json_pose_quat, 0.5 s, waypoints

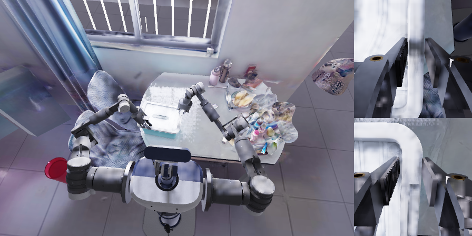R 620 -24 187, 22 12 -97, -8 -99 -14, 27. L 475 195 184, -1 -38 -92, -99 10 -3, 21. Camera -194 -41 1428, 52 3 -85, 9 -100 2
{"right": {"position": [0.620, -0.024, 0.187], "rotation": [0.066, -0.991, 0.046, -0.107], "gripper": 0.027}, "left": {"position": [0.475, 0.195, 0.184], "rotation": [0.134, 0.654, -0.731, 0.143], "gripper": 0.021}}

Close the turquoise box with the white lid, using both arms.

{"right": {"position": [0.620, -0.024, 0.183], "rotation": [0.066, -0.992, 0.048, -0.097], "gripper": 0.016}, "left": {"position": [0.477, 0.195, 0.184], "rotation": [0.139, 0.654, -0.731, 0.135], "gripper": 0.011}}
